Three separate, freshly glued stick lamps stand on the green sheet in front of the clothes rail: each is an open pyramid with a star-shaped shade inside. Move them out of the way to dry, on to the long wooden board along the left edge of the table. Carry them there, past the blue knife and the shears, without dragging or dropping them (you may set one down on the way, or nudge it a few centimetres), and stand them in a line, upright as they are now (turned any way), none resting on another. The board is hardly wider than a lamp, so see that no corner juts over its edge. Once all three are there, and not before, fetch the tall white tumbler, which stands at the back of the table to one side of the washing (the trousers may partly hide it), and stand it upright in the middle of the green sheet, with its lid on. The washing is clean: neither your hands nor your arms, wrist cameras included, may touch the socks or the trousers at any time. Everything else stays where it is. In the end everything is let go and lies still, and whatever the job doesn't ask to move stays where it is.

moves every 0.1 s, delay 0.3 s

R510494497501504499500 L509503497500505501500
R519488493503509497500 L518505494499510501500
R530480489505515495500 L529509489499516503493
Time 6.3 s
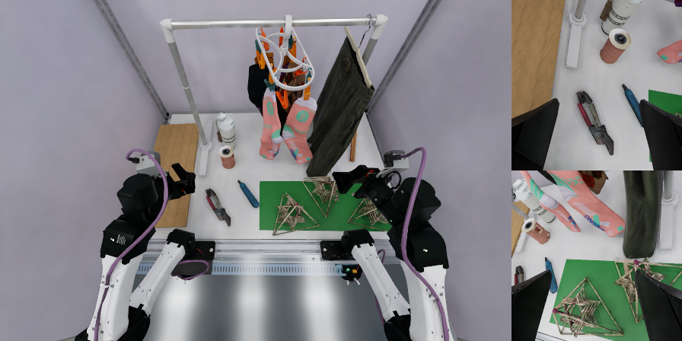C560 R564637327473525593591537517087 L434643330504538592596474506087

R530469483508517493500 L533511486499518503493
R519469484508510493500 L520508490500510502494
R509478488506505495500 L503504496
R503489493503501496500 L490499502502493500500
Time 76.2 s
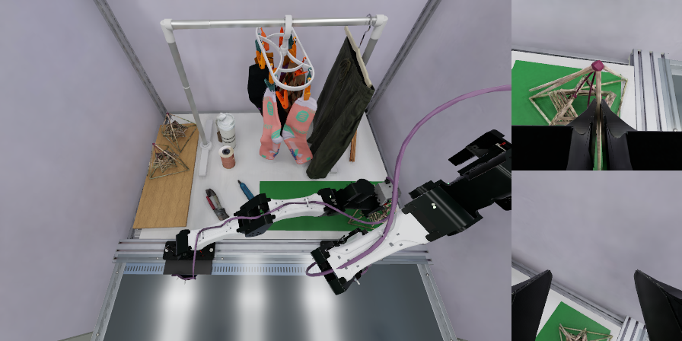C560 R632598308588507547547501412087 L612680313597524503506489401004

L487450500
L488451501
L492450501501500495497
L493454502501500495497
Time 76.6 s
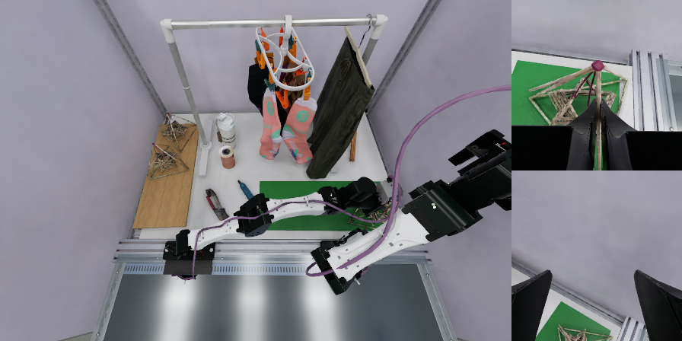C560 R632598308588507547547501412087 L611678312596527503506488401004

L494459502501500495497
L494460502501500495497
L496460502501500494497
L497465501501500495497
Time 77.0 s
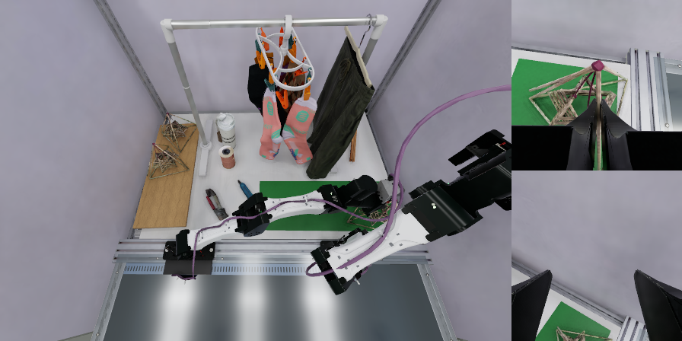C560 R632598308588507547547501412087 L610675312596528503506488401004

L498478500501500497497
L500495499
L501509500
L501513500
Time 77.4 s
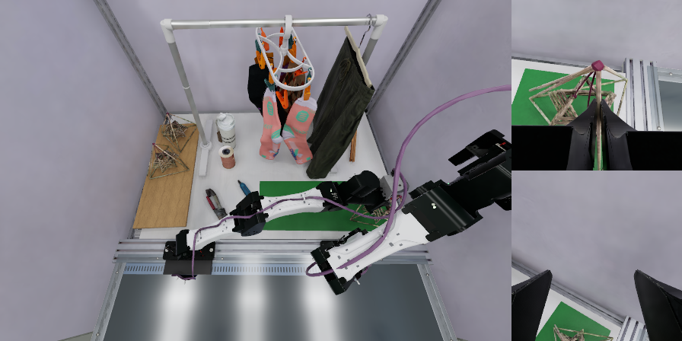C560 R632598308588507547547501412087 L609665312597524503506489401004

L502512500
L502510500
L502509501
L502511501
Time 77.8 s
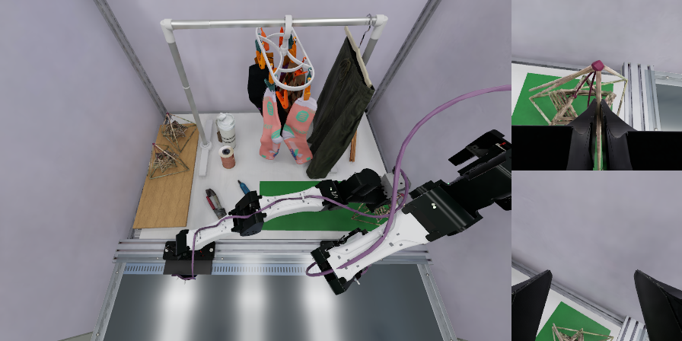C560 R632598308588507547547501412087 L609663312597523503506489401004

L502513500
L502514500
L502513501
L501512501
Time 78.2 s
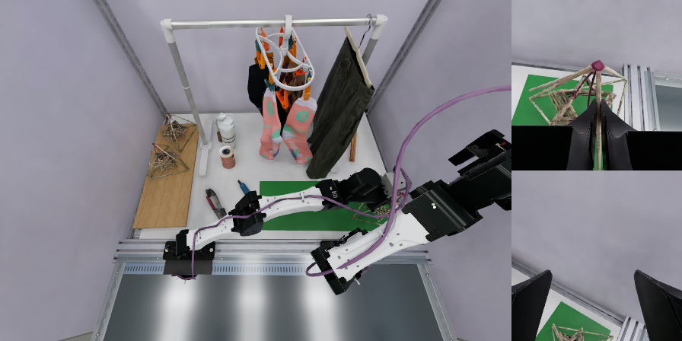C560 R632598308588507547547501412087 L609661312597522503505489401004

L501508501
hold
hold
hold
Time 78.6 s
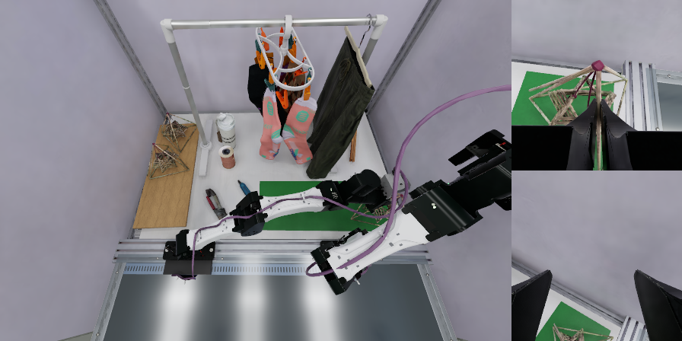C560 R632598308588507547547501412087 L609664312597524503506489401004

L486499501
L472499502500499499497
L458496502500498499497
L454465506502497492497
L456441510503496487496
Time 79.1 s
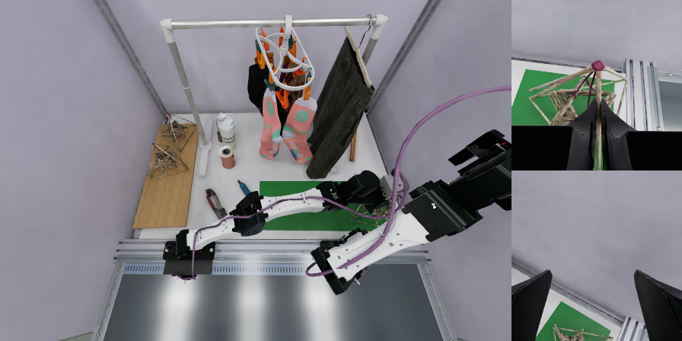C560 R632598308588507547547501412087 L609666312597524503506489401004

L468443511503496486496
L468451510503496487497
L464463509502496490497
L454474507501495493497
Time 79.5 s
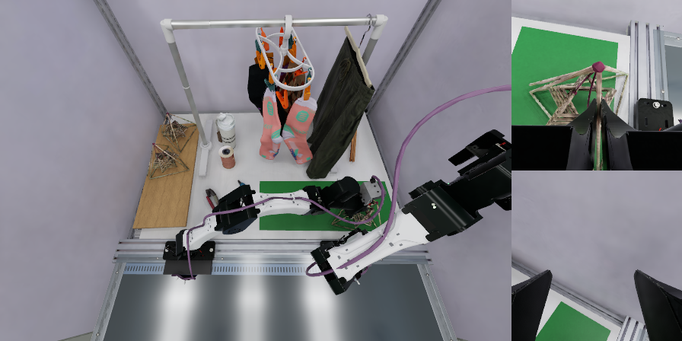C560 R632598308588507547547501412087 L594677311594534503508488401004

L463472508501496493497
L463465509502495491497
L462464509502495490497
L453471508502495492497
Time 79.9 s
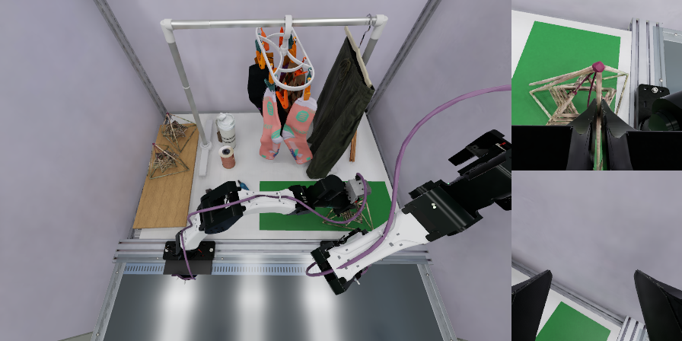C560 R632598308588507547547501412087 L584673312595531506510488401004

L462472508502495493497
L463471510502495492497
L461473509502494493497
L452481508501494494497
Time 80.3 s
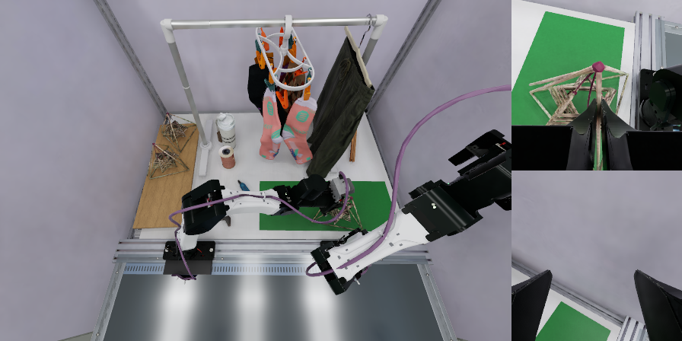C560 R632598308588507547547501412087 L572671313595530508512488401004

L460481508501494495497
L461478508501494494497
L460479509501494494497
L452486508501493495497
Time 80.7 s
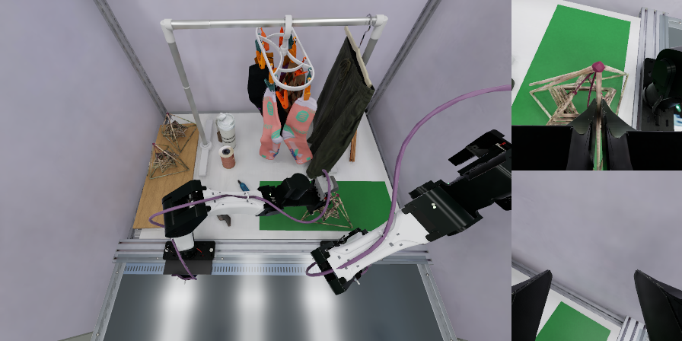C560 R632598308588507547547501412087 L558669315595529513517489402004

L459487508501494495497
L461485508501493495497
L460486508501493495497
L452491508500492496497
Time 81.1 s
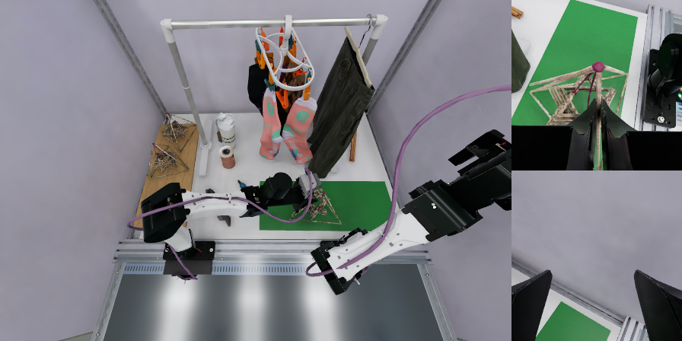C560 R632598308588507547547501412087 L548667317595528517521489403004

L459491507500493497497
L460491507500492497497
L458496507500492498497
L450505507498491501497
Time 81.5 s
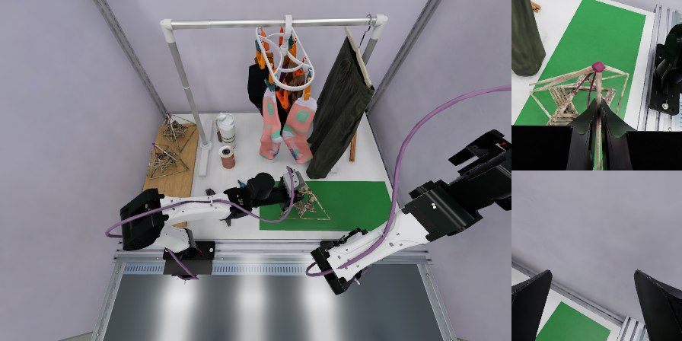C560 R632598308588507547547501412087 L534665319594525523526490404004

L457506507498492501497
L458504506498491501497
L457507505498490501497
L449512506497489503497
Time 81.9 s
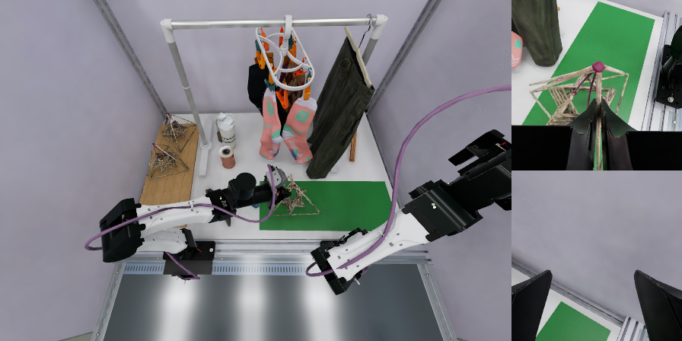C560 R632598308588507547547501412087 L525662321593522529532490406004

L457510506497490502497
L457509507497489502497
L457513506496489503497
L450518507495487504497
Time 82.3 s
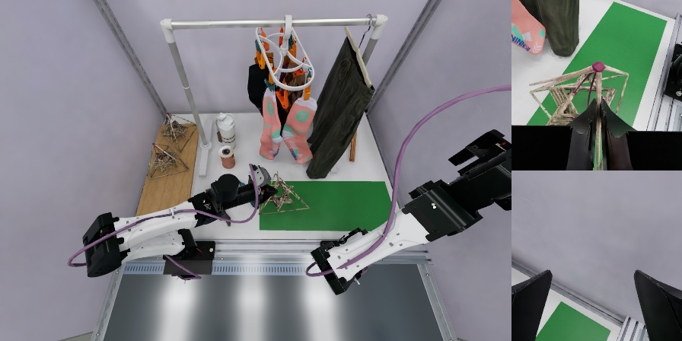C560 R632598308588507547547501412087 L511659323590520538540491409004

L458516505495489504497
L459516505495488503497
L458519505495487504497
L451522507494485504497
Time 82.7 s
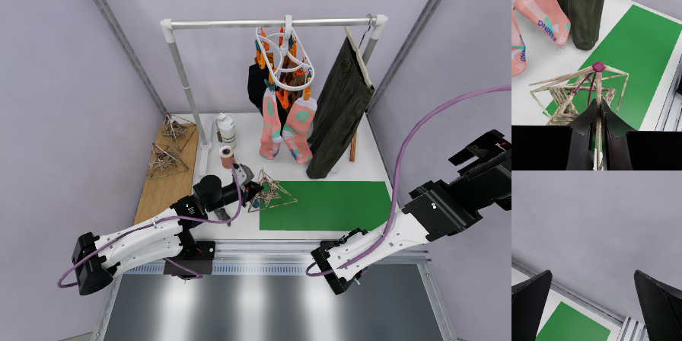C560 R632598308588507547547501412087 L499657326586518548550491414004

L459520505494487504497
L459519505494486503497
L460521505493485504497
L453524507493482504497
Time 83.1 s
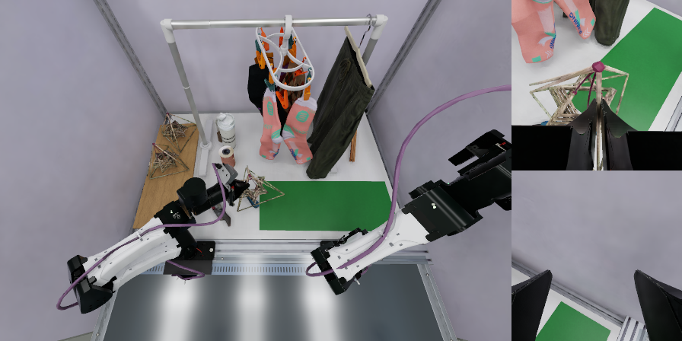C560 R632598308588507547547501412087 L486656328580517558560492420004

L449523508493480503497
L449522507493479502497
L457522506493482502497
L459522506492481502497
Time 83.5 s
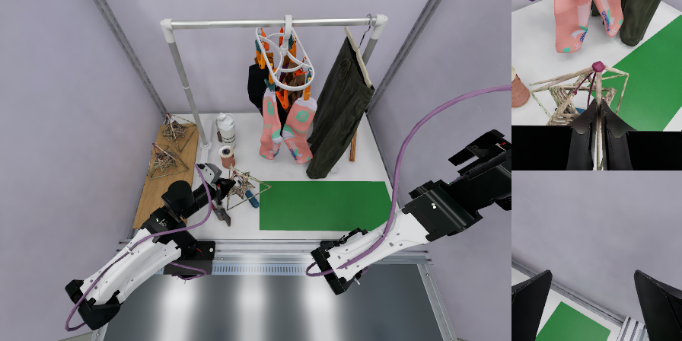C560 R632598308588507547547501412087 L474655331570516570572492431004

L458522506492480502497
L465518504493483501497
L462514505494481500497
L460512506495479499497
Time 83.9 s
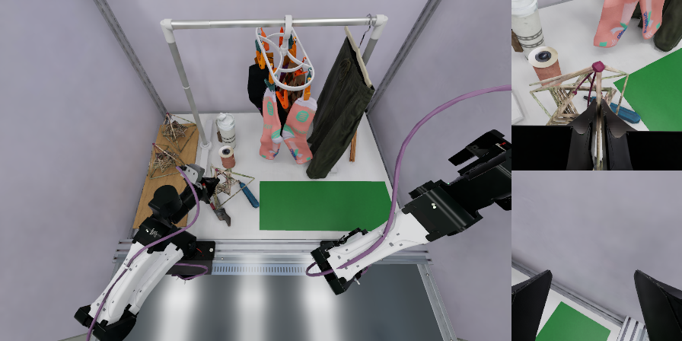C560 R632598308588507547547501412087 L460656334554517583584492447004

L467510505496482499497
L464506505497480498497
L462506505497479498497
L468505504498483498497
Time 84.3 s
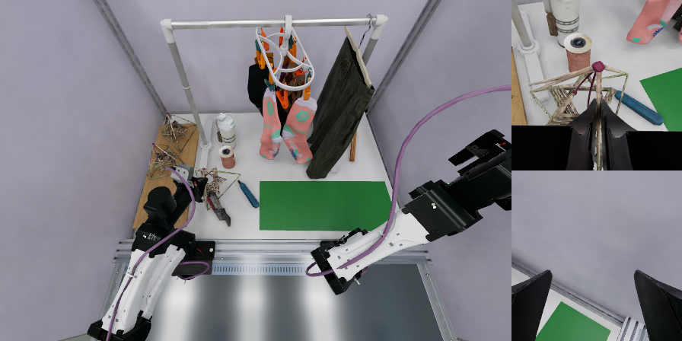C560 R632598308588507547547501412087 L448658336536520591593492465004

L463504504499479498497
L462503503499479498497
L470504502499483498497
L463505501499479498497
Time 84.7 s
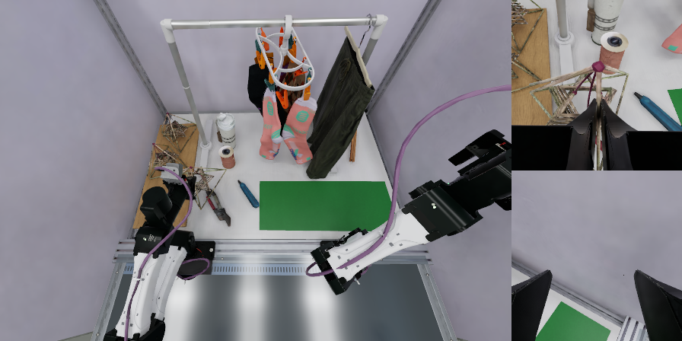C560 R632598308588507547547501412087 L437659339517521596598492484004

L461507501499478497497
L469507500499483497497
L463510499499479497497
L462513499499478497497
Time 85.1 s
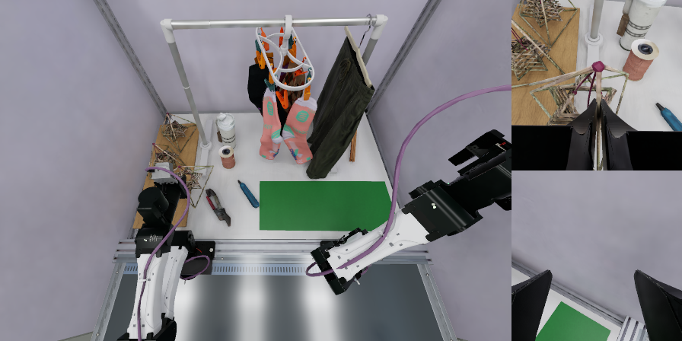C560 R632598308588507547547501412087 L428659340500521598600492502004

L470513500499483497497
L464516498499479497497
L464516497499479497497
L469515497500482497497
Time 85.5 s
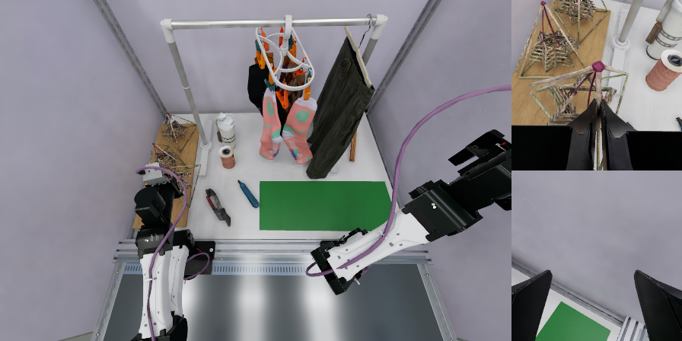C560 R632598308588507547547501412087 L417660339481522596597491521004

L470516496500482497497
L474515495500484497497
L476514495501485497497
L478513495501487497497
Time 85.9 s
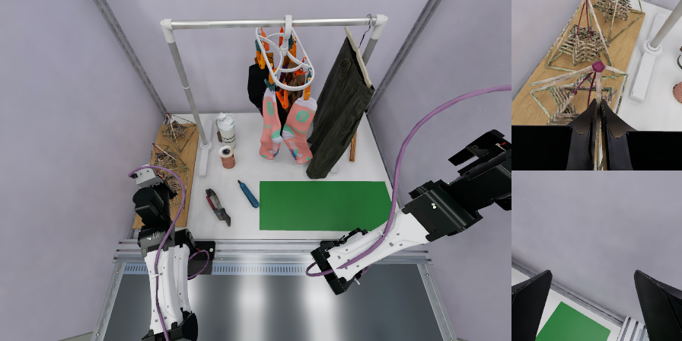C560 R632598308588507547547501412087 L408663338464523590592491539004

L482512496501489497497
L486511497501491497497
L489510498501492497497
L489511498501492497497
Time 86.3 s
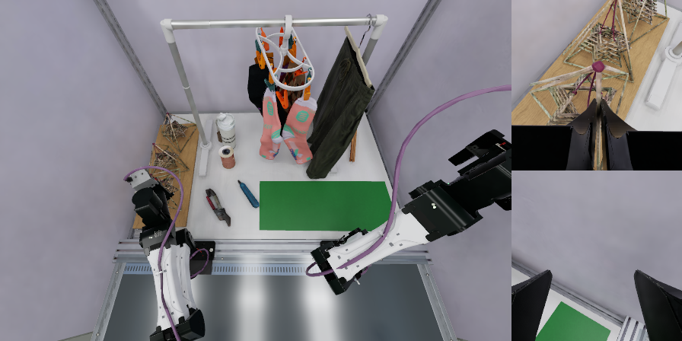C560 R632598308588507547547501412087 L402665336454524586587491549004

L488512497500492498497
L487513496500491498497
L489511497500493498497
L492510499501494498497
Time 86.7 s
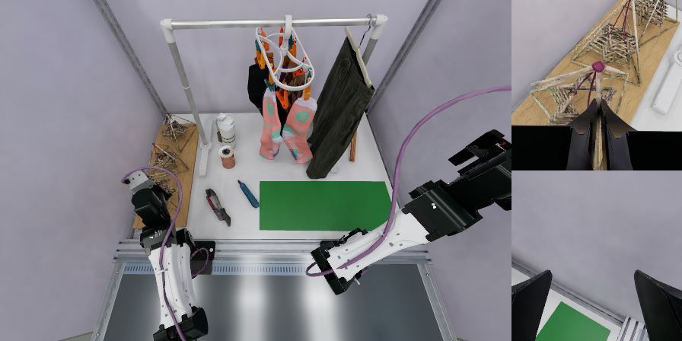C560 R632598308588507547547501412087 L399666335449524583583490554004

L494508500501496498497
L496508501501497498497
L497508501501497498497
L497508501501497498497
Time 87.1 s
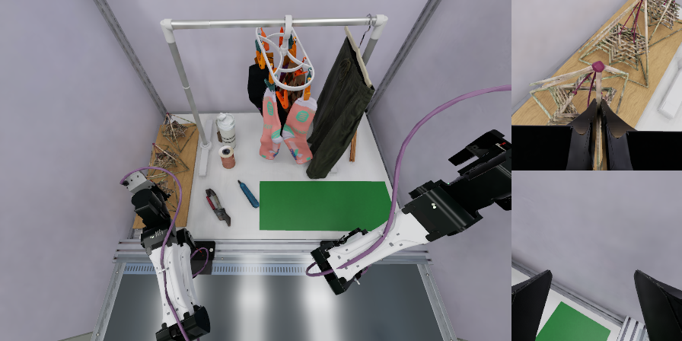C560 R632598308588507547547501412087 L397667334445524580581490558004

L497507500500498498497
L498503500
hold
hold
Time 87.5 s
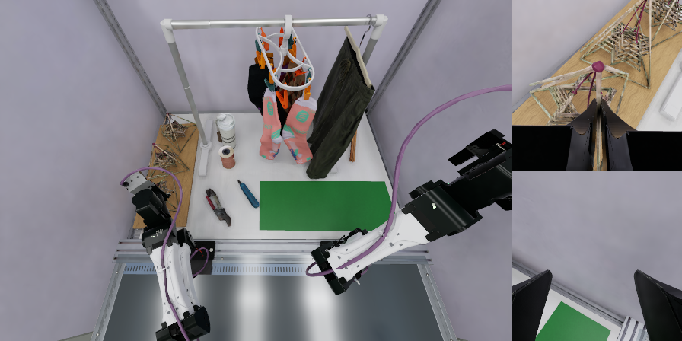C560 R632598308588507547547501412087 L396668334444525579580489559004

hold
hold
hold
L500507500498500499497
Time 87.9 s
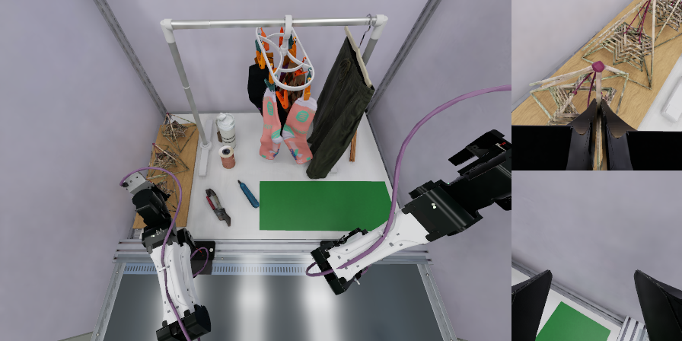C560 R632598308588507547547501412087 L396669334443525578578488561004

L500512501497499498497
L499516501496499497497
L500515501496499497497
L499511500497499498497
L500508501
L500509500
L500510500499500499497
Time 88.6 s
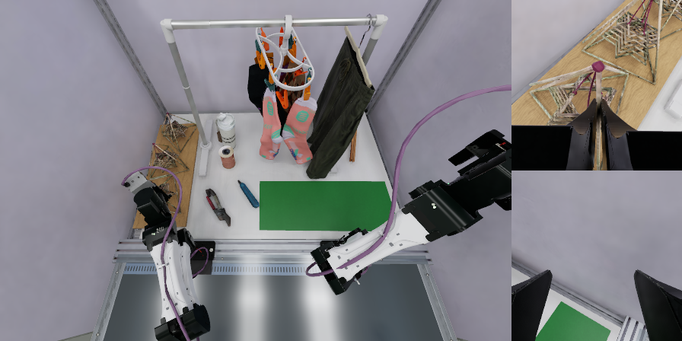C560 R632598308588507547547501412087 L396673334444530577578488562004

L500509500
L500504501
L500502501
hold
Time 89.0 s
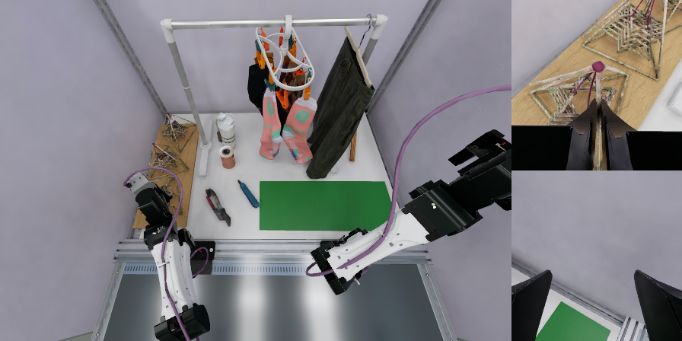C560 R632598308588507547547501412087 L396677334444532576578489562004

hold
hold
hold
hold
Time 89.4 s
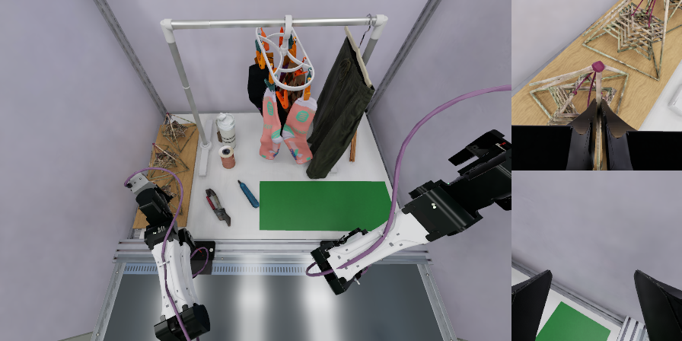C560 R632598308588507547547501412087 L395677335444532576578488562004

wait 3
L500500499500500500527
L500500499500500500526
L500500499500500500523
hold
hold
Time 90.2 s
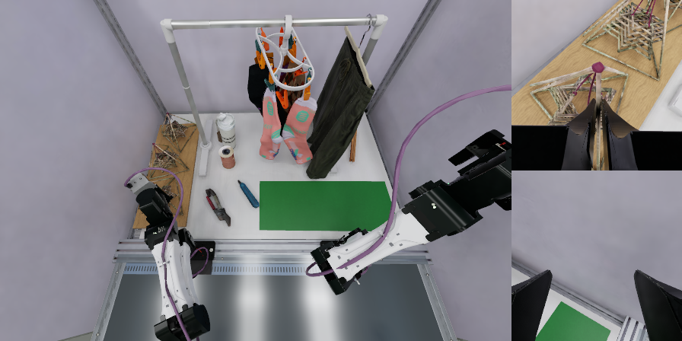C560 R632598308588507547547501412087 L395677335444532576578488562018

hold
hold
L505489493497500499508
L510477487495500497508
L523470489494507497511
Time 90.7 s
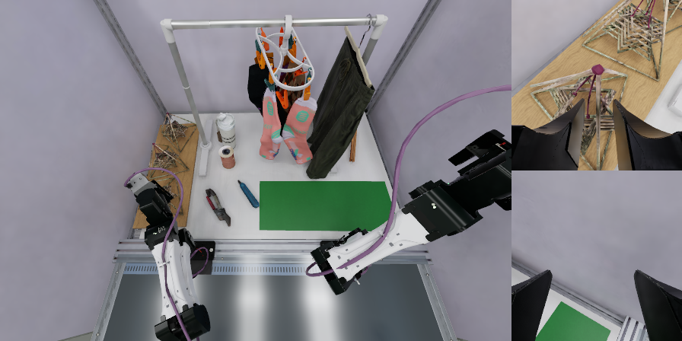C560 R632598308588507547547501412087 L395677335444531577578488562030

L532465494494514498506
L537480501493520499510
L538492504491523500506
L539497509490524502510
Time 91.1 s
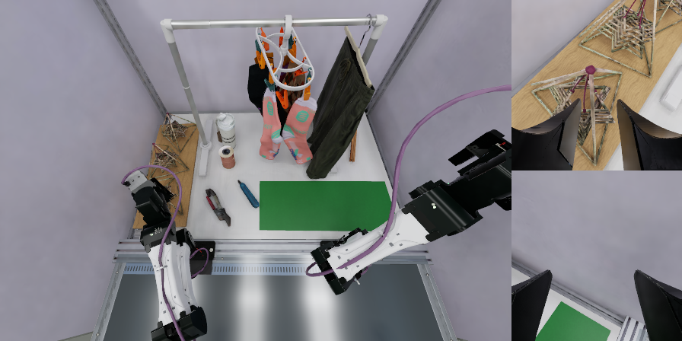C560 R632598308588507547547501412087 L398672333446533577579488560038

L541495512491527503506
L543492516494526504511
L542490518496524504507
L534490516498519504505
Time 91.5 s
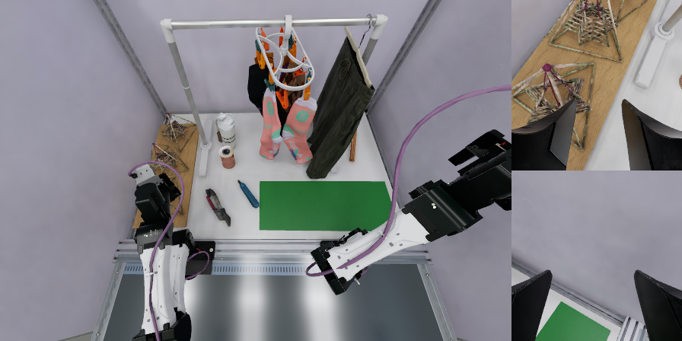C560 R632598308588507547547501412087 L409667335463536585589489544049

L533487520501516504509
L531483524504513504508
L535481528506512504506
L528480524506509503500
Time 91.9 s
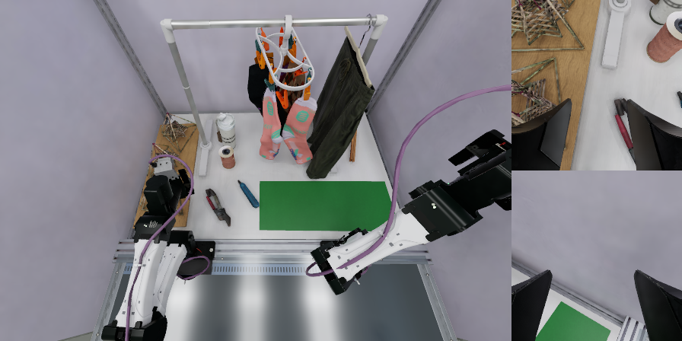C560 R632598308588507547547501412087 L425669340489544589599493515060

L525480526507505503508
L525478528509502502508
L531478533509502501506
L527479528508502500500
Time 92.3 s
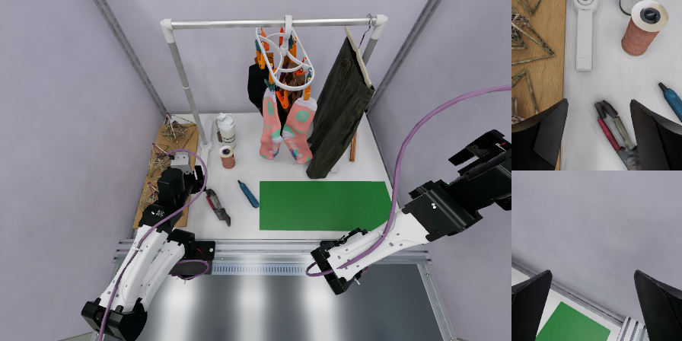C560 R632598308588507547547501412087 L436670345502546589600496500068

L524479531509498499507
L524477534510497499507
L530476538511497498505
L526476533510497498500
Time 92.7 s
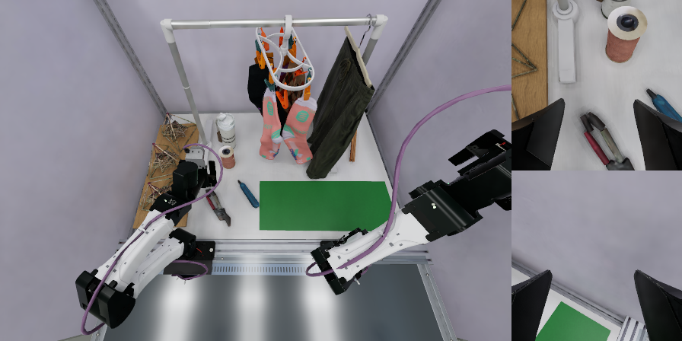C560 R632598308588507547547501412087 L445671351506546589600500493074

L521479536510495497500
L519480539510493497500
L522479547511492497500
L520481540509493498500
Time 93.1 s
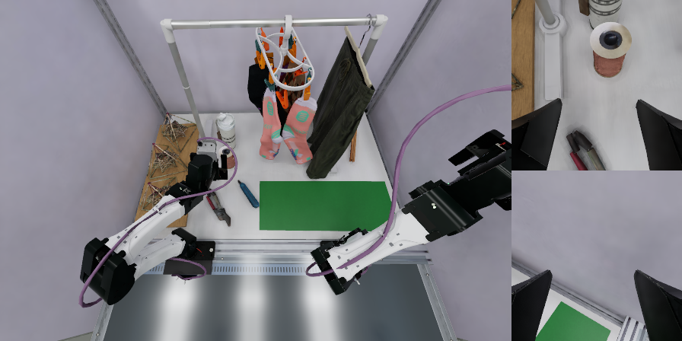C560 R632598308588507547547501412087 L453673360506544589600503492080

L515483541509492497506
L510482542509491497506
L509483545509490497500
L508487541508491498500
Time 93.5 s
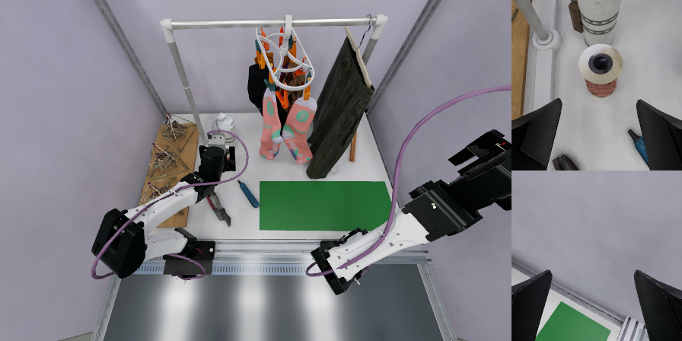C560 R632598308588507547547501412087 L459674369502542591600504496080

L504486529507493498500
L501484525507493498500
L499483524506493498500
L498485525505493498500
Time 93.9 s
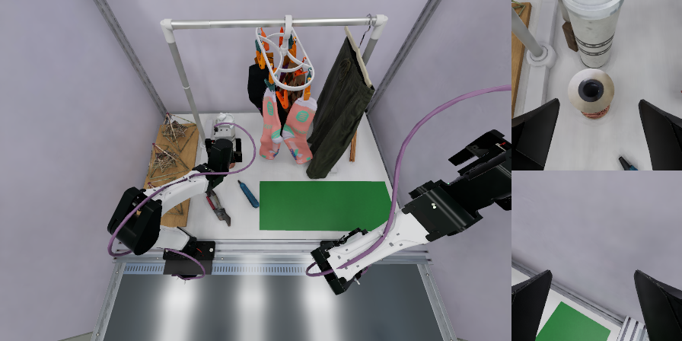C560 R632598308588507547547501412087 L463675380497539592600504502085

L497489523504493498500
L497491519504494499500
L498490518504494499500
L498489518504495499500
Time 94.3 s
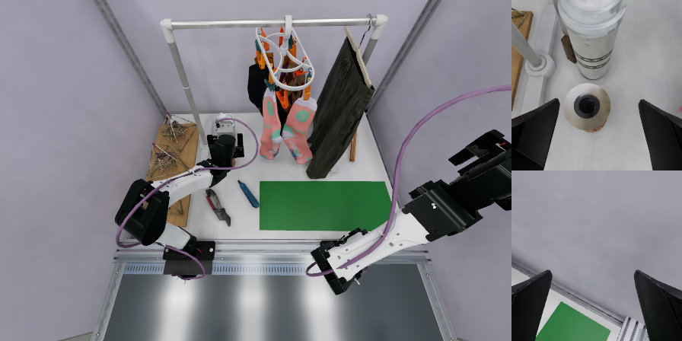C560 R632598308588507547547501412087 L464674385494536593600503505085

L498488518504495499500
L497489516504495499500
L497489513504495499500
L497489511503496499500
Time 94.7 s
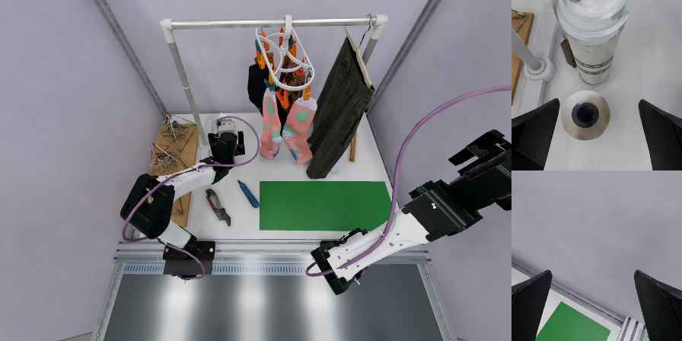C560 R632598308588507547547501412087 L464675388492536593600503508085

L497488509503496499500
L497488509503497499500
L497489508503497499500
L497490508503497499500
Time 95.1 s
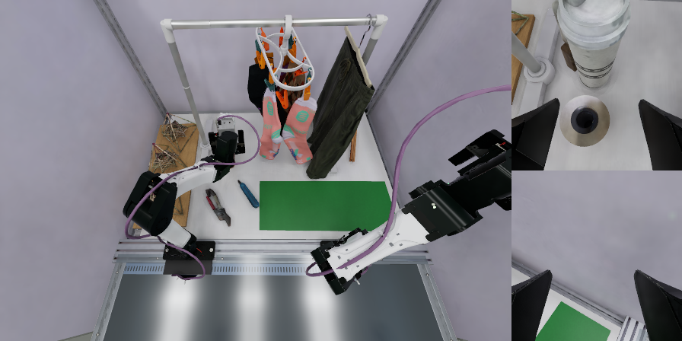C560 R632598308588507547547501412087 L464676390490535593600503509085

L498491507502497499500
L499494504
L499498501
L499502499
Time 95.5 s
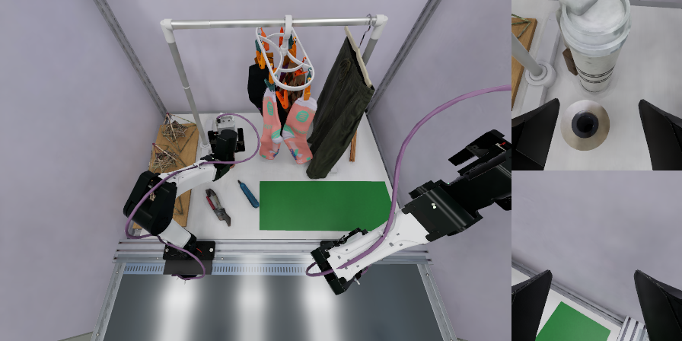C560 R632598308588507547547501412087 L464673392489534594599502511085

L499503499
L499503499
L500503499
L500503499
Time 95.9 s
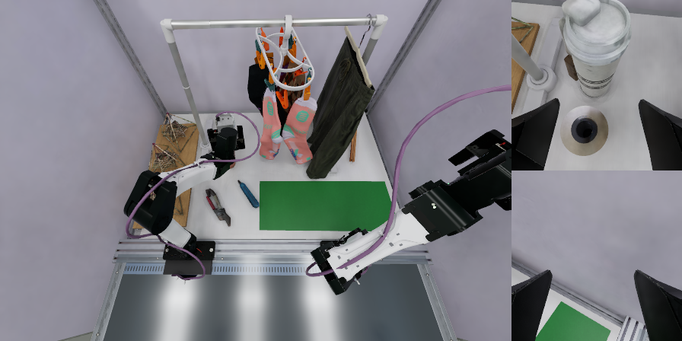C560 R632598308588507547547501412087 L464672393488532594599501512085

L500503499
L500503499
L500502499
L500502499
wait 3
L498508512500500501500
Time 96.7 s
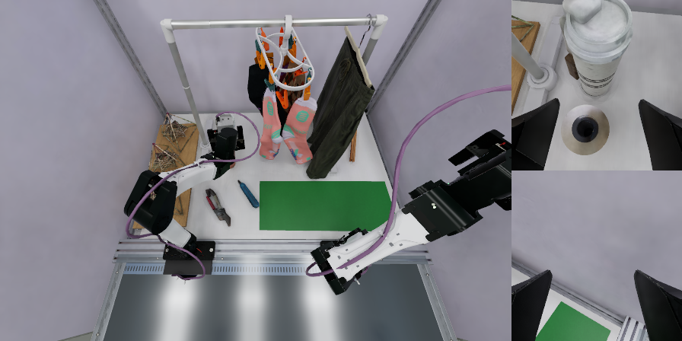C560 R632598308588507547547501412087 L463672393488533594599502513085

L496516524500500503500
L496520536500498503500
L498516540502497502500
L502505537504498500500
L504494527506499499500
L502490523506497499500
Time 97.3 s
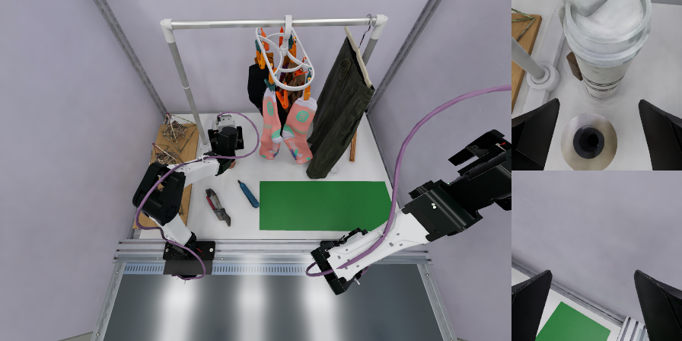C560 R632598308588507547547501412087 L461681399483537591599506516085

L501491521506496499500
L500493521505494500500
L497496517504494500500
L496496513503494500500
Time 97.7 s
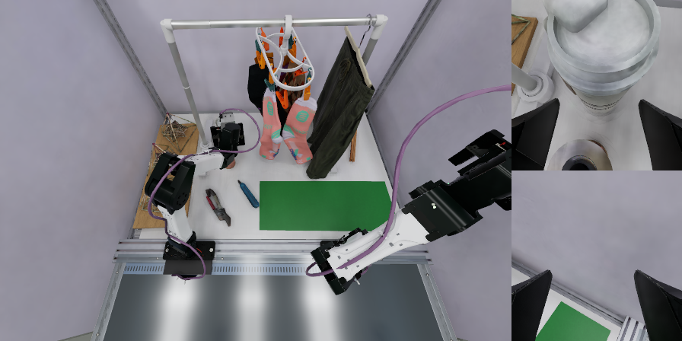C560 R632598308588507547547501412087 L461684406481537591598506518085

L496495511503494499500
L496495511503493499500
L496497510502492499500
L495500509501492500500
